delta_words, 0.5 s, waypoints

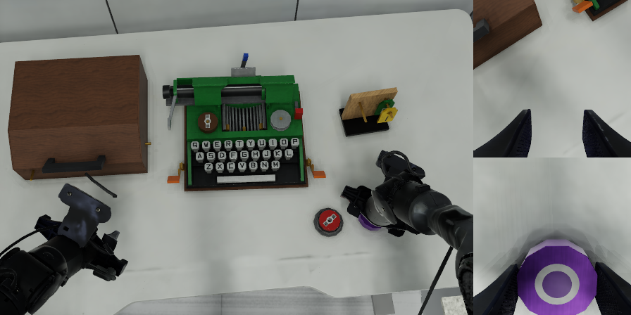R 256 928 253, 9 99 14, 87 -1 -48, 54. L -215 806 192, 16 86 48, 88 9 -47, 36. Camera 946, 0 93 37, 100 0 0

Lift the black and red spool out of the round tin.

R down 2 cw 1 open 16 L right 0 tipaway 0 open 1
